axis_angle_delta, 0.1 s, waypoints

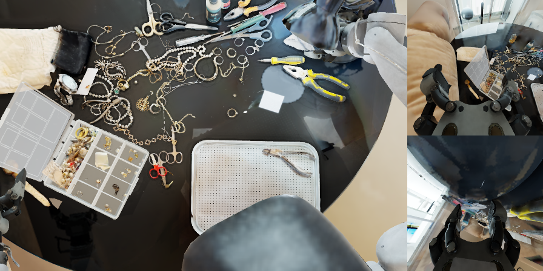R 503 -427 30, 47 22 -85, -82 47 -34, 62. L 458 341 312, 92 -27 -27, -28 -96 0, 121. Camera 191 29 1238, 17 -8 -98, -43 -90 0

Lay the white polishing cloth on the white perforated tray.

right position: -1.0 0.0 1.4; rotation: -0.02 0.01 1.00 0.6; gripper: 5.6
